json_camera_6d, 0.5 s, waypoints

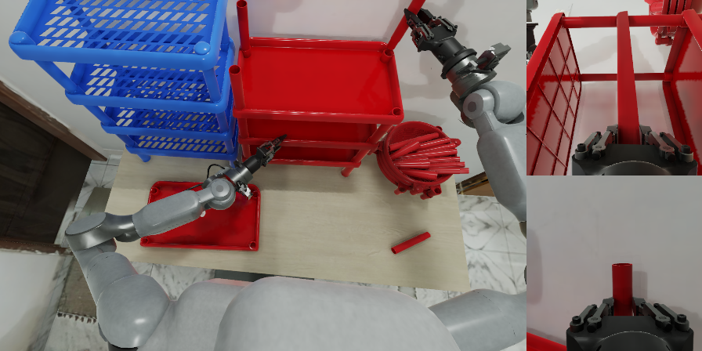R 373 -415 651, -42 -86 31, 91 -39 14, 27. L 70 -124 877, 74 -63 25, -2 35 94, 29. Camera 1079, 0 -34 -94
{"right": {"position": [0.373, -0.415, 0.651], "rotation": [0.000, -0.340, -0.940, 0.909, -0.391, 0.141], "gripper": 0.027}, "left": {"position": [0.070, -0.124, 0.877], "rotation": [0.675, 0.696, -0.243, -0.024, 0.350, 0.936], "gripper": 0.029}}

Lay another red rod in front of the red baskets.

{"right": {"position": [0.410, -0.244, 0.599], "rotation": [-0.066, -0.386, -0.920, 0.877, -0.462, 0.131], "gripper": 0.001}, "left": {"position": [0.067, -0.119, 0.890], "rotation": [0.676, 0.695, -0.246, -0.045, 0.371, 0.927], "gripper": 0.000}}
